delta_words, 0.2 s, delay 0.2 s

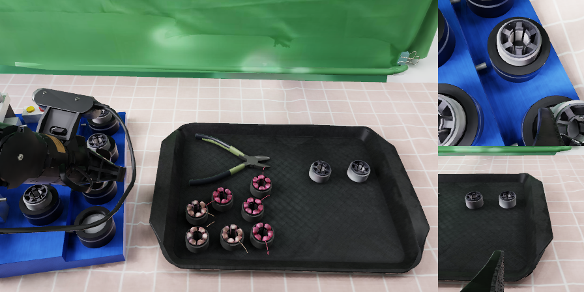R 322 383 158, -2 31 95, 100 0 2, 100. L -178 433 356, 14 80 58, 97 0 -23, 35. Camera 521, 2 73 68, 100 -2 0

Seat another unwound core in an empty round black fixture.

R right 0 tipaway 0 L left 4 down 2 near 1 ccw 1 close 11
